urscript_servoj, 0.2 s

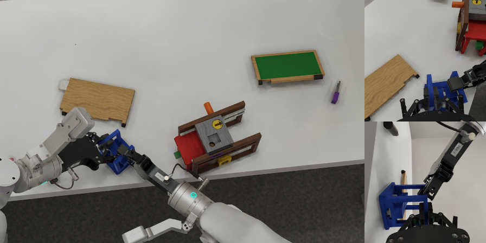R joints 42 -10 -95 -21 -28 -3 -42, 553 166 69, 70 71 1, -1 0 100, 5. L joints -47 38 62 -47 -38 -1 -46, 581 203 68, 46 -67 -58, -84 -54 -4, 8. Camera 193 89 1060, 38 -5 -92, -12 -99 0
servoj([0.7409, -0.1734, -1.6629, -0.3699, -0.4800, -0.0438, -0.7304]) # right
rq_move(236) # right
servoj([-0.8268, 0.6621, 1.0888, -0.8117, -0.6633, -0.0150, -0.7944]) # left
rq_move(228) # left

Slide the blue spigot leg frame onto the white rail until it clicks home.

servoj([0.7454, -0.1472, -1.6619, -0.4211, -0.4804, -0.0195, -0.7184]) # right
rq_move(255) # right
servoj([-0.8197, 0.6593, 1.0933, -0.8282, -0.6640, -0.0137, -0.8024]) # left
rq_move(255) # left
